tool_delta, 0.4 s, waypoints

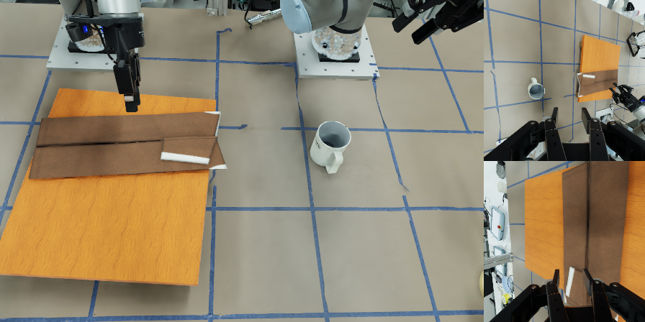R -188 593 465, 4 83 -55, -8 56 83, 43. L 280 352 439, -46 89 -1, -89 -46 -2, 43. Camera 799, 6 87 49, 100 -7 0

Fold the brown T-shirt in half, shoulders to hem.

R441507531480491456499 L500500500500500500499
